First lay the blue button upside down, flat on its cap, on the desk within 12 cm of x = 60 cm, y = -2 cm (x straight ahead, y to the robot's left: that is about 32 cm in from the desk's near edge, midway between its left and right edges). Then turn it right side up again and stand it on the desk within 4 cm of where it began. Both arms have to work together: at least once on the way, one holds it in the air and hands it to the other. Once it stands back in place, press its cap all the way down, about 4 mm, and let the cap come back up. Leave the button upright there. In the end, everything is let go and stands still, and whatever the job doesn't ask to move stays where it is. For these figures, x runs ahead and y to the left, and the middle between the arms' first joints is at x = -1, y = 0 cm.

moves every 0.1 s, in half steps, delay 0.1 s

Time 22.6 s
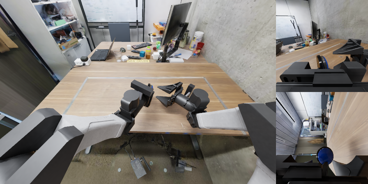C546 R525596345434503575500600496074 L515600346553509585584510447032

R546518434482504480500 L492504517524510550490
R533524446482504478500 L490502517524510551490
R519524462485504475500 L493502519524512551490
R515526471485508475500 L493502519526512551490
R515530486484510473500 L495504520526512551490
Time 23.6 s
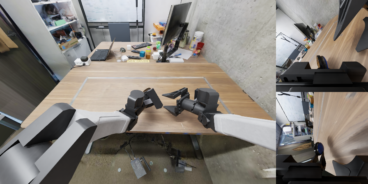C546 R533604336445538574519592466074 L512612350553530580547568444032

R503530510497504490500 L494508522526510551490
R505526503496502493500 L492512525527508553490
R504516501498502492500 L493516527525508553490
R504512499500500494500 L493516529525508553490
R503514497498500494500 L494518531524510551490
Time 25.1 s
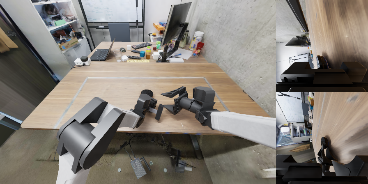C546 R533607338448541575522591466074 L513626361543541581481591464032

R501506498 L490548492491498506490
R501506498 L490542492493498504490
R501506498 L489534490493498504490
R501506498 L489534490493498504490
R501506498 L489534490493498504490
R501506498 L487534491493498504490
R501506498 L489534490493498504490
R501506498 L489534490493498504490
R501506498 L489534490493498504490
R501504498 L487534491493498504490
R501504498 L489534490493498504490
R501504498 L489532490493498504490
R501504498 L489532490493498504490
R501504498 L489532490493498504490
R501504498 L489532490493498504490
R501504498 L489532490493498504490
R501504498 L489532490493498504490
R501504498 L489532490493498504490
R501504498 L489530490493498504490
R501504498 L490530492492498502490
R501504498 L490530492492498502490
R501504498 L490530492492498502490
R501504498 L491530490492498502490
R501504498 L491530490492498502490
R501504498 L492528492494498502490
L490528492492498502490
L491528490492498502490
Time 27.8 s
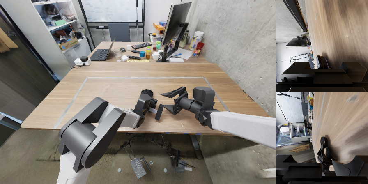C546 R533607338448541575523591465074 L514626362542540581480592465032

R499504498 L493528489492498502490
L493528489492498502490
L491528490492498502490
L489506490492498502525
L489484489492498502525
L487476483494498502524
L484478477494498502505
L479474468
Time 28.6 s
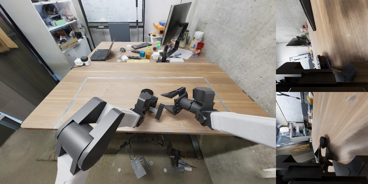C546 R533607338448542575523591465074 L513624361542542581479591464055

L476466463
R496506507 L470456450
R492512515 L466446441
R484520527 L461434434503498495500
R477518537 L463422433504496493500
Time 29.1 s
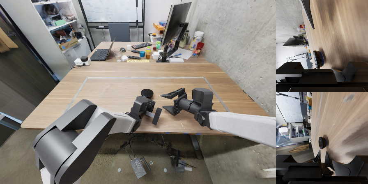C546 R533611338449543574523590463074 L507625351540547579476588459054

R471512547 L464410435506496490500
R470502558509500502500 L464398441508494485500
R472494564511502503500 L464386450512492482500
R471496562509502504500 L465376455515492479500
R475492552507502504500 L462374460515490477500
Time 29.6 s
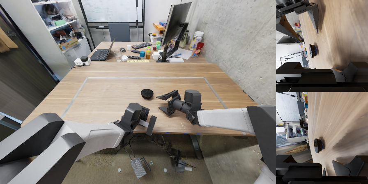C546 R529620344449545573525589462074 L496622336536555576477584451055

R480486543507502502500 L461380463513490478500
R485476537509502504500 L463388469513488478500
R487474535509500504500 L471398479515490479500
R487474528507500504500 L474404488516490481500
R488474524507500504500 L475412492514490482500
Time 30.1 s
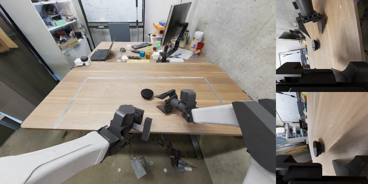C546 R527623348449545574524589462074 L489613326534555576484583447055

R489474522507500502500 L476416494514492482500
R489474520507500502500 L481416497516492483500
R489474520507500502500 L491422506517496485500
R489474520507500502500 L502428516517498487500
R489474520507500502500 L508430523517498487500
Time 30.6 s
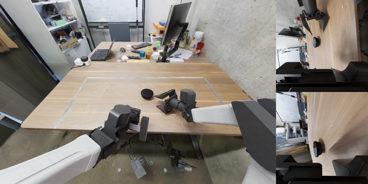C546 R527623348449545574524589463074 L485610323533556576488582444055

R489474520507500502500 L511428526517498487500
R490478517505500503500 L515426531520498489500
R495484512 L515424531520500489500
R500494506 L514420529522500488500
L514416527521500486500
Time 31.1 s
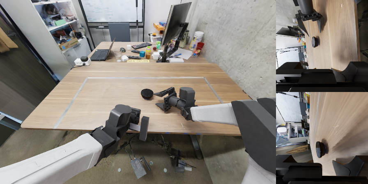C546 R526620350449542575524591465074 L485611324532557575488581443055

L514418527521500486500
L514416527521500486500
L514418527521500486500
L514418527521500486500
L514418527521500486500
L514418527521500486500
L514418527521500486500
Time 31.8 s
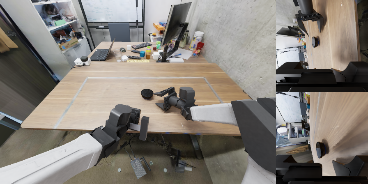C546 R526620351449542575523591465074 L485611324532557576488581443055

L510426522520500489500
L506444513514500492500
L503464505509500494500
L501476504505500497500
L501478502505500497500
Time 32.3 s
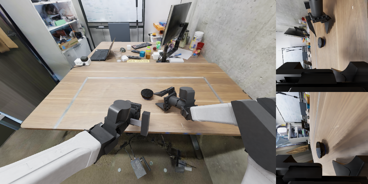C546 R526620351449542575523591465074 L486604327534551579492585449055

L501478502505500497500
L501478502505500497500
L501478502505500497500
L501478502505500497500
L501480502
L501486502
L501494502
hold
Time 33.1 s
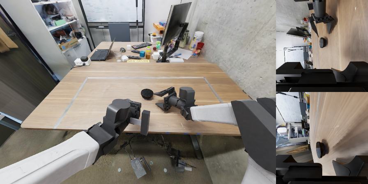C546 R526620351449542575523591465074 L486601327534549580493587451055

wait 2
R493504506
R485512512
R480516518
R474520517
R474516519
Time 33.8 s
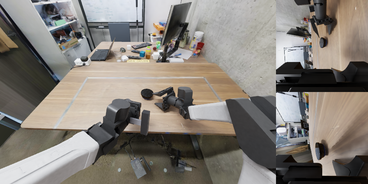C546 R524622353448543574523590464074 L486601327534549580493587451055

R477514523500502500500
R477520521
R476526519495502497500
R477526516495502497500
R477526514495502497500
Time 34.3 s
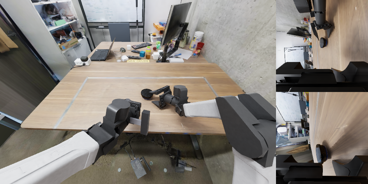C546 R520623358447541574522591465073 L486601327534548580493587451055

R478526512495502495500
R480526511495502495500
R483526507495502495500
R485526506495502495500
R486526508495502495500
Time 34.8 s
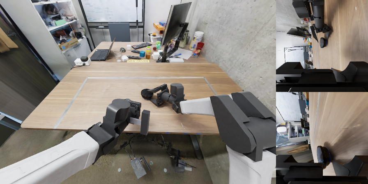C546 R517623361447541574522591465073 L486601327534548580493587451055

R486526508497502497500
R486524504
R489522499497504497500
R491522498497504495500
R491522496497502495500
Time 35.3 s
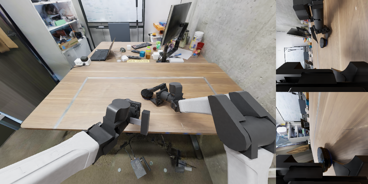C546 R516623363447541574522591465073 L486601327534548580493587451055

R491522496
R493522496
R493522496
R493522496
R493522496
R493522496
R493522496
R495520495
R496520493
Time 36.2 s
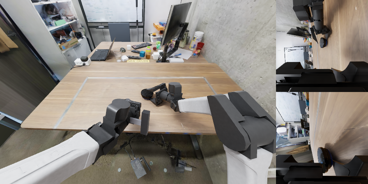C546 R515623364447541574522591465073 L486601327534548580493587451055

R496520493
R496520493
R493490498501502498460 L494500500499498496500
R490460503506502498460 L487498499498494492500
R493456504508500500460 L487498497498494492500
R497448513511500501463 L476492494494486485500
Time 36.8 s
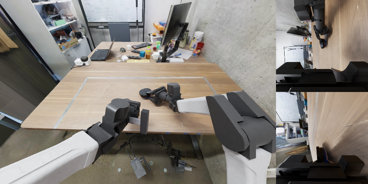C546 R514624363449544574523590463037 L486601328534548581495587450055

R501440518511500501470 L461486494492480477500
R499440519513500501471 L448480493490472470500
R497440521515500502471 L446476492491468465500
R496442518513500503490 L450478491490468463500
R496444516513500503490 L450478493490468461500
